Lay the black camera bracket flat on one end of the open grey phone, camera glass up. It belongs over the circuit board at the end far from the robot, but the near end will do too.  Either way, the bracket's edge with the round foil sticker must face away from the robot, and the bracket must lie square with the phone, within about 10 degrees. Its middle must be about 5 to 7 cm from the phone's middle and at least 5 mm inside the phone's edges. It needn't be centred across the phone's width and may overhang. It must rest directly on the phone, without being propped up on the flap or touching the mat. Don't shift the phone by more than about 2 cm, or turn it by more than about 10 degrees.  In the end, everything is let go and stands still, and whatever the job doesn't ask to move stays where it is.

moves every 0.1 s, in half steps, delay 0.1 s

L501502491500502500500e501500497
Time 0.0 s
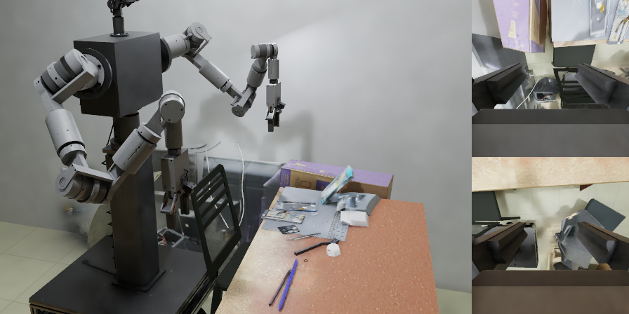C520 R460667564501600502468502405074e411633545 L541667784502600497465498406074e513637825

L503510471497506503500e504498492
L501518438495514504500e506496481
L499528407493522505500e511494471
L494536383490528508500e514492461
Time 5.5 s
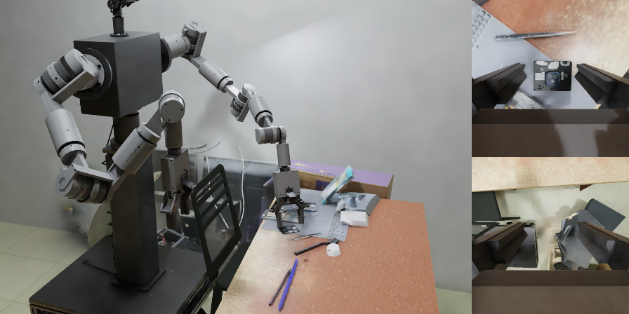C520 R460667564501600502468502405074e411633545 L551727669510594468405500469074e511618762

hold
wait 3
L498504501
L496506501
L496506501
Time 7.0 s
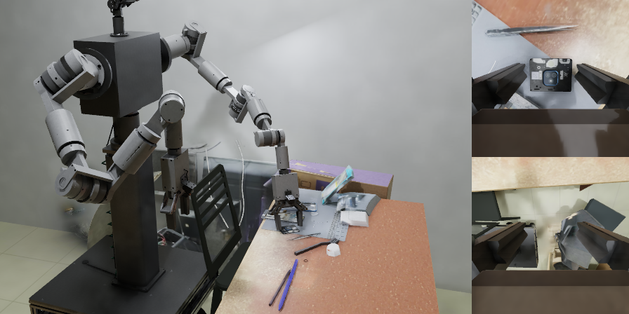C520 R460667564501600502468502405074e411633545 L550730669510594468405500469074e510620761

L500504500
L500506500
L498506501
L498504501
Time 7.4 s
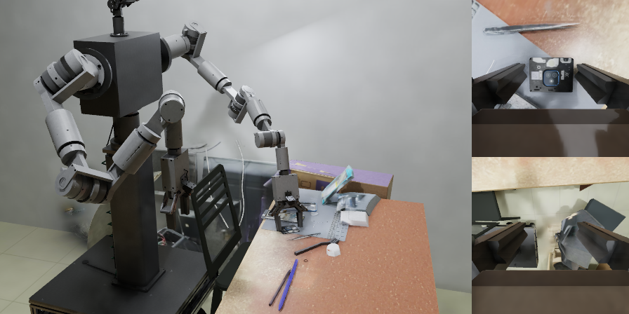C520 R460667564501600502468502405074e411633545 L550731669510594468405500469074e509620760

L500504500
hold
hold
hold
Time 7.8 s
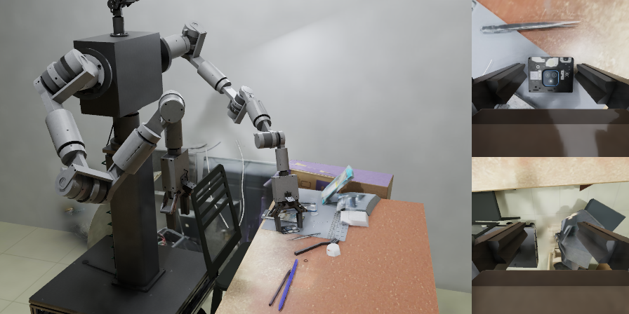C520 R460667564501600502468502405074e411633545 L550731669510594468405500469074e509620760

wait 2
L500500500500500500495
L500500500500500500495
L500498500500500500495
L500496500500500500492
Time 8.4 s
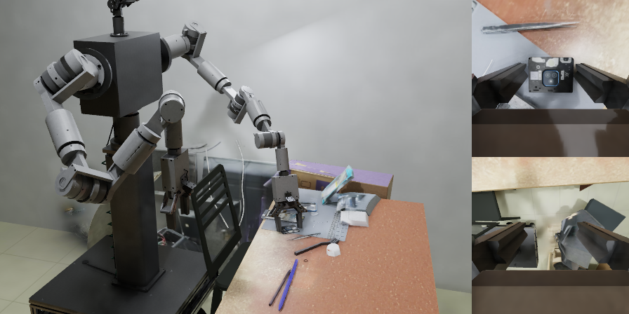C520 R460667564501600502468502405074e411633545 L550731669510594468405500469072e509620760

L500498500502500499495
L500498500500500500492
L500498500500500500495
L501496502500500500495
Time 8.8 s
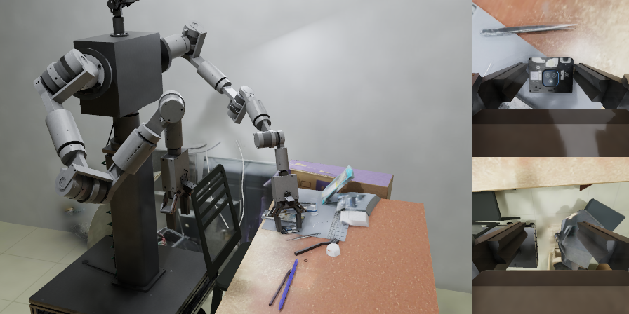C520 R460667564501600502468502405074e411633545 L549731669510594467405500470069e509620760

L499494498500500500506
L502494499
L500488500
L500482500
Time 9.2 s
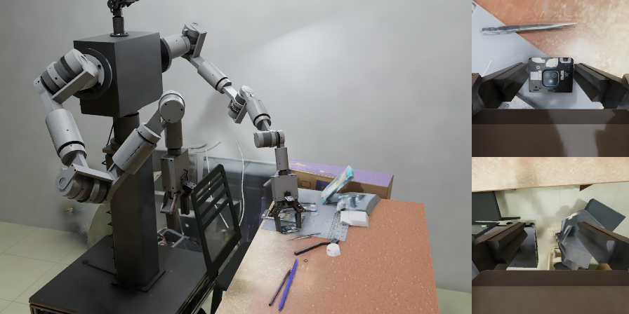C520 R460667564501600502468502405074e411633545 L549730669510594468405499469069e510620761

L503478501
L501476502
L503484501
L502494499
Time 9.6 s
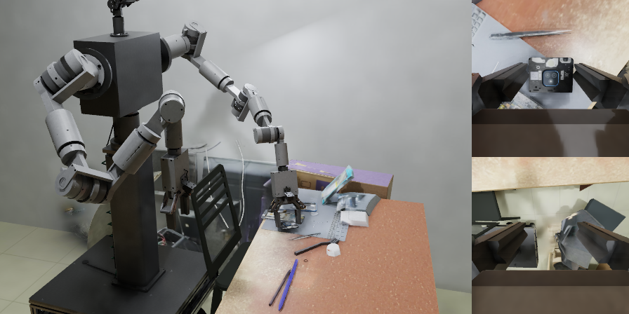C520 R460667564501600502468502405074e411633545 L549726669510594468405499469069e513618763

hold
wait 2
L501496504500498500508
L505492507500494500500
L508490512500486500500
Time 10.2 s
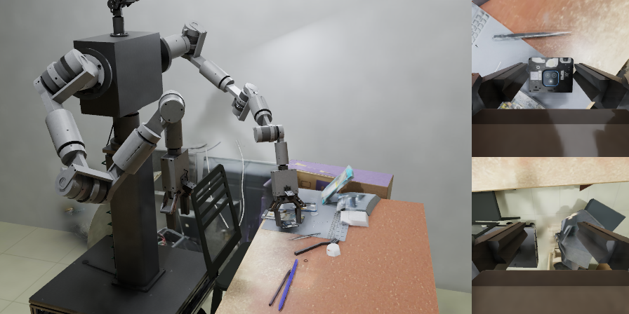C520 R460667564501600502468502405074e411633545 L549725669510594468405499468069e514618764

L511488517500480500500
L512490521499476498500
L514494521499474498500
L513496523502472499500
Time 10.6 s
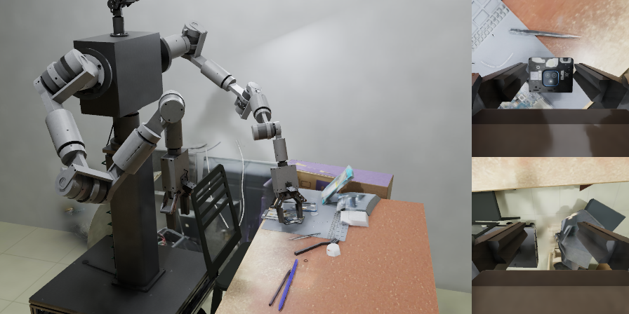C520 R460667564501600502468502405074e411633545 L552722672516594469412499452069e516618768

L513496523502468499500
L512496521500468500500
L512498521500468500500
L512500521500468500500
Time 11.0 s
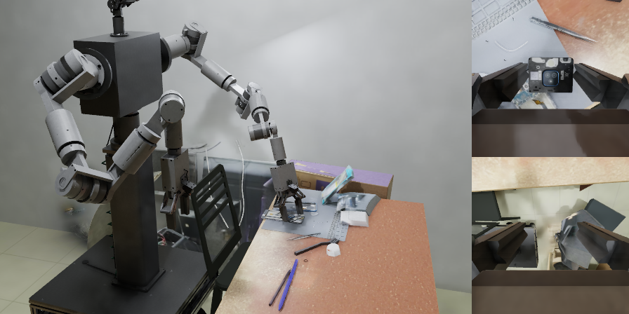C520 R460667564501600502468502405074e411633545 L555722678524594476429500430069e517619770

L512500521502466499500
L512500521502468499500
L511500519500470500500
L512502521500470500500
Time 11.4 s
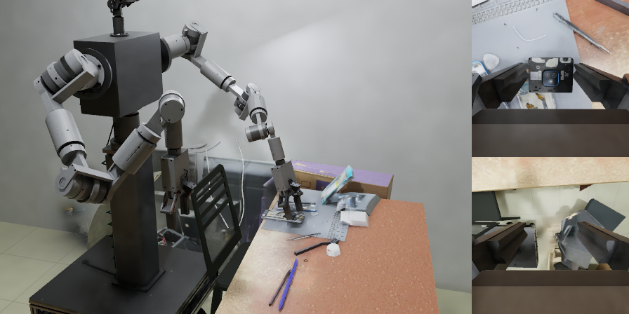C520 R460667564501600502468502405074e411633545 L557721682529594482448500414069e516619769

L513502523500472500500
L509504520500476500500
L511506517500480500500
L506504511500488500500
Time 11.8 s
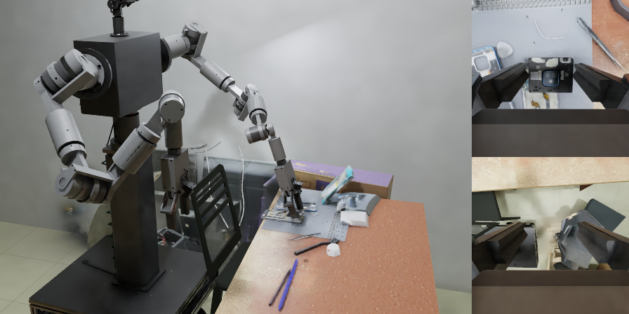C520 R460667564501600502468502405074e411633545 L560722687532594488466500406069e515620769

L506504511
L507506513500496500500
L507506513
L506508511
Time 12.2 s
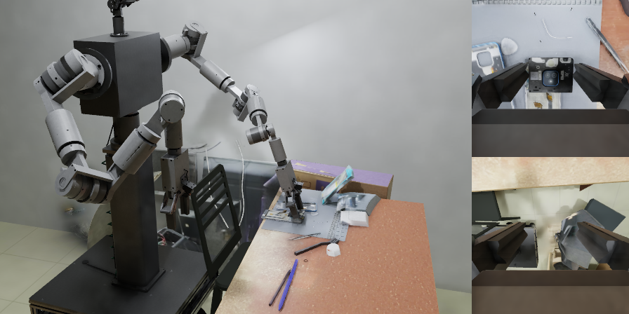C520 R460667564501600502468502405074e411633545 L561723689532594489468500405069e515621769

L503510509
L503508508
L505506507
L503504503
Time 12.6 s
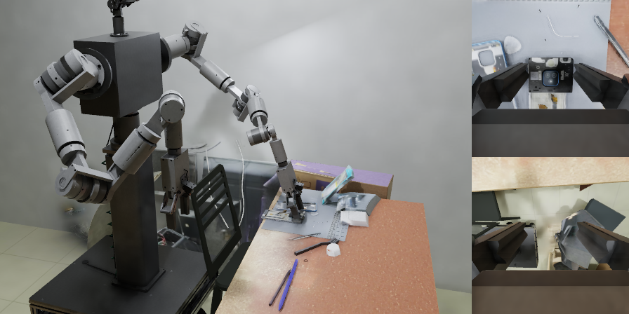C520 R460667564501600502468502405074e411633545 L562725691532594489469500405069e515621770

L501506502
L501508502
L501508502
L501506502
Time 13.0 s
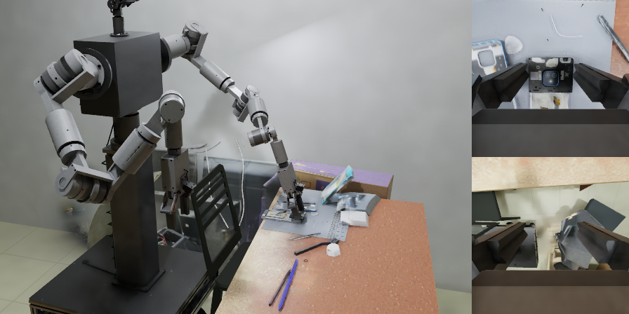C520 R460667564501600502468502405074e411633545 L563726692532594490470500405069e515622771

L501506502
L500506500
L500504500
L501502502
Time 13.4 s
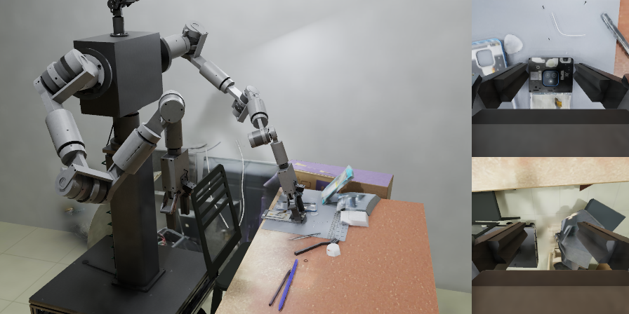C520 R460667564501600502468502405074e411633545 L563727692532594490470500405069e514622770

L500504500
L500506500
L500506500
L498504501
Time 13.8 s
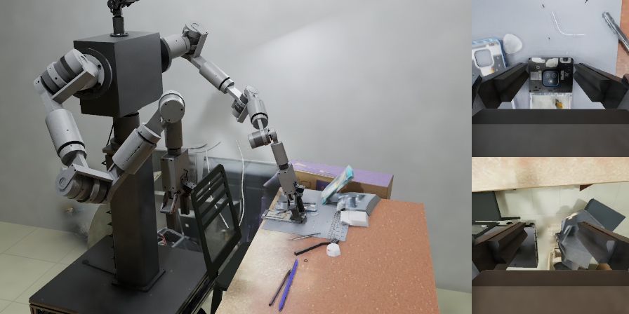C520 R460667564501600502468502405074e411633545 L563728692532594490470500405069e514623770

L500504500
hold
L500504500
L497504499
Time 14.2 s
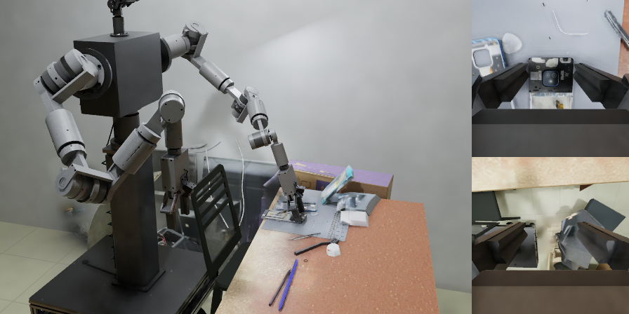C520 R460667564501600502468502405074e411633545 L563729692532594490470500405069e514623770

L500504500
L500504500
hold
hold
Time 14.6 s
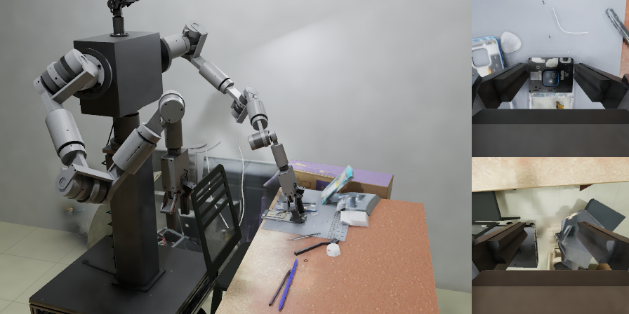C520 R460667564501600502468502405074e411633545 L563730692532594490470500405069e513623770

hold
hold
L500500500500498500514
L500500500500498500505
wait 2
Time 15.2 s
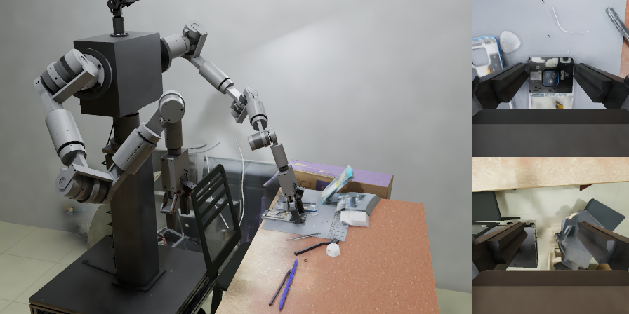C520 R460667564501600502468502405074e411633545 L563730692532594490470500405071e513623770

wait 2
L500492500
L500484500
L500478500
L502472499
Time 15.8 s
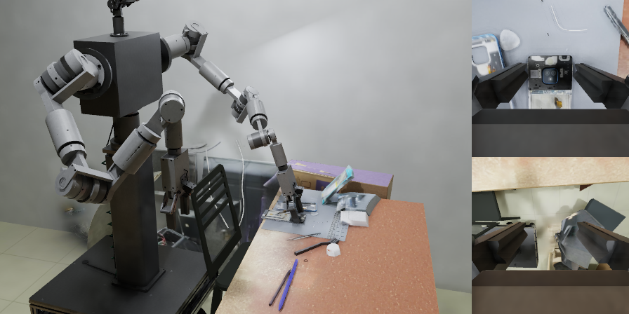C520 R460667564501600502468502405074e411633545 L562728692532594490469500405071e514623770

L502470499
L500476500
L501476502
L503474501
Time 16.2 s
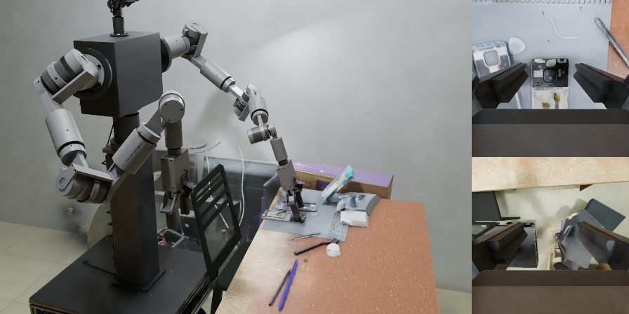C520 R460667564501600502468502405074e411633545 L562723692532594490469500405071e516621772

L502470499
L500472500
L502480499
L502494499
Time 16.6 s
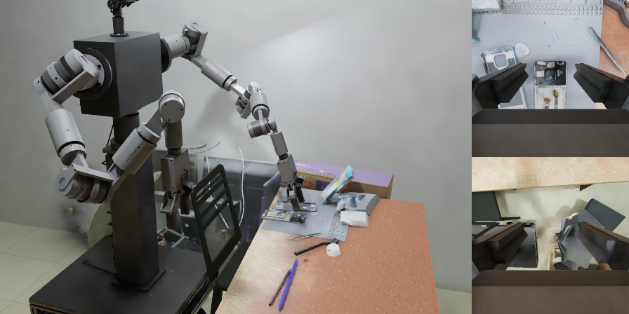C520 R460667564501600502468502405074e411633545 L562717692532594490469500405071e518619773

hold
hold
hold
hold
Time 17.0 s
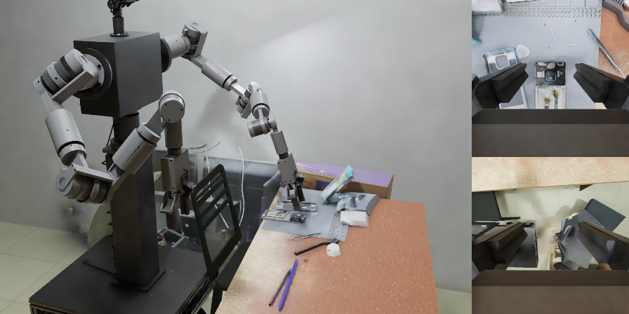C520 R460667564501600502468502405074e411633545 L562717692532594490469500405071e519618773

hold
hold
hold
hold
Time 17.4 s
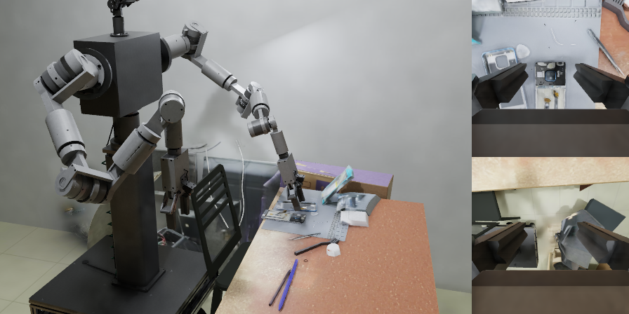C520 R460667564501600502468502405074e411633545 L562717692532594490469500405071e519618773

hold
hold
hold
hold
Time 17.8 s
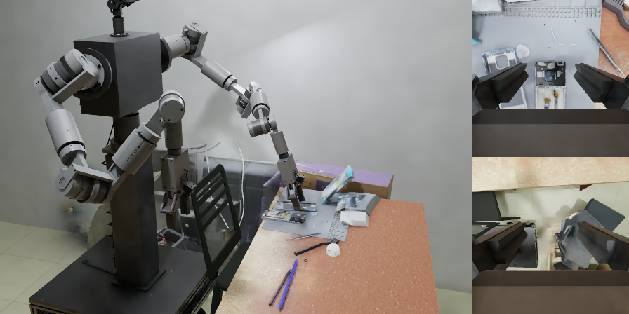C520 R460667564501600502468502405074e411633545 L562717692532594490469500405071e519618773

done
